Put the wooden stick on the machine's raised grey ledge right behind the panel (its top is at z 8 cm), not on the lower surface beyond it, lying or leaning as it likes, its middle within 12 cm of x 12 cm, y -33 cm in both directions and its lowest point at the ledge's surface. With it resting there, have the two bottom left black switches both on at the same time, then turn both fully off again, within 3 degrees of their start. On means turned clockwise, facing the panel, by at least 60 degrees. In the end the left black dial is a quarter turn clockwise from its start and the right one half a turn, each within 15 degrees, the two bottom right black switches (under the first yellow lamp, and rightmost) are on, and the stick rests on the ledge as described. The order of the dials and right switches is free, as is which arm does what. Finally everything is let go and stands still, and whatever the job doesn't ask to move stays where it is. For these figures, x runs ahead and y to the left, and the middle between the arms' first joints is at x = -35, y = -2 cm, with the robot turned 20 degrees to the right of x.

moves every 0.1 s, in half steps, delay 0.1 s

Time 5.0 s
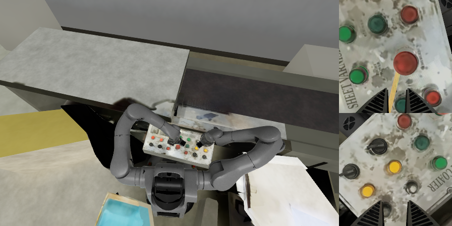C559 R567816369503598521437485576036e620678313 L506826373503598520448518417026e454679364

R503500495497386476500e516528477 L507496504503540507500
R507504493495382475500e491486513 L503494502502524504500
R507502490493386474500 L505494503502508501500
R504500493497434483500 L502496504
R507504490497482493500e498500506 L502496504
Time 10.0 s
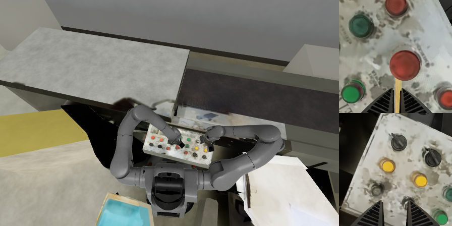C559 R568816370503598521402507481036e619678314 L508834377503598521432517429006e461681362

R532518502495466489500e509534501
R534528496491468492500 L498488499
R530532498491466492500 L497478498
R531534501492466490500e503536514 L492466502
R523538501494466491500e505548511 L486458507
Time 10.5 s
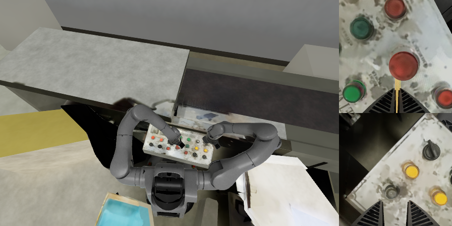C559 R576821373505598518414514450036e618681318 L507832376504598520432517429003e460679362

R517542490490470493500 L493454510
R507532490492472494500 L502456511
R503520495493478496500e498524513 L505466511
R501518496495484497500e504530505 L506474509
R502524489497488498500 L509478508
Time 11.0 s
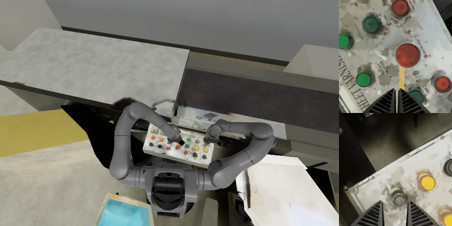C559 R579827374507598516431516430036e618688322 L507824378503598520432517429003e458672360

R498520492496490499500 L508480510
R495514497497490501500 L508482510
R497512501498492499500e503518499 L508484510
R497512498498492499500e504522498 L508486510
R501514491497494501500 L506486509e494498501
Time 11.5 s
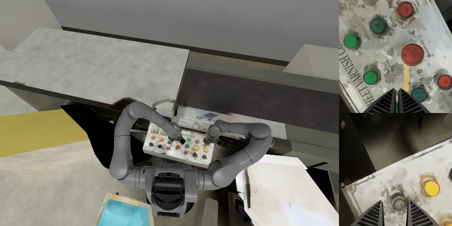C559 R579831374507599515438516423036e618692323 L508821379503598520432517429003e458670359

R500510493 L506490506e494500501
R499510497 L499496504
R498508496
R495504497
R494502501
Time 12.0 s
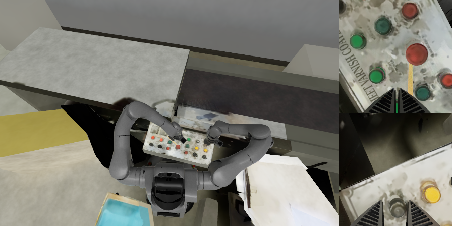C559 R580833373507599514439516422036e618694323 L510819381504598521432518429003e457670359

R494502501
R493502500
R496500499
hold
hold
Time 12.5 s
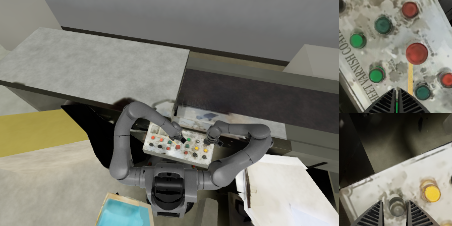C559 R579833373507599514439515422036e618694323 L509819381503598521432517429003e457670360

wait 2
L495514489500500500512
L490526479500500500512
L489538473500500500508
L490542476
L490528483
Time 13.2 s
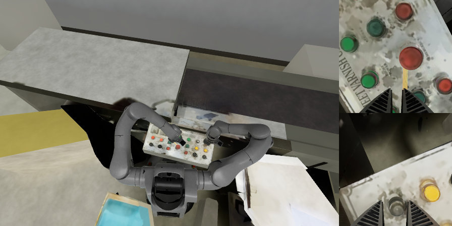C559 R579833373507599514439515422036e618694323 L508824377504598521432518429014e458673361

L492524490
L495526497
L497522498
L499518504
L500518507
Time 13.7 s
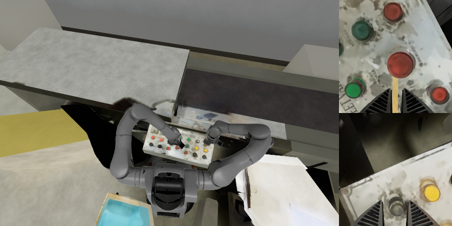C559 R579833373507599514439515422036e618694323 L507830375503598520432517429015e459678362

L502514508
L503512507
L506512506
L507510504
L505508503
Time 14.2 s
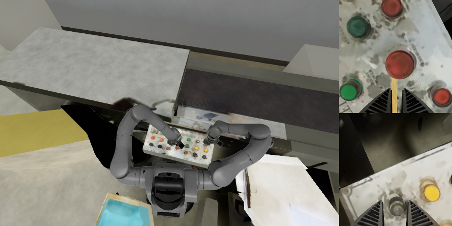C559 R579833373507599514439515422036e618694323 L506833375503598521432517429015e459681363

L504508505
L504506505
L504504505
L504504505
L505504503
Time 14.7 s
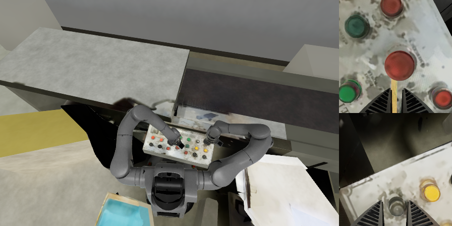C559 R579833373507599514439515422036e618694323 L506834376503598521432517429015e460682363

L505502503
L505502503
L505502503
L505502503
L505500503
L505500503
L505502503
L505502503
L507500504498502499507
L506498506498502499507
L500500500500500500505
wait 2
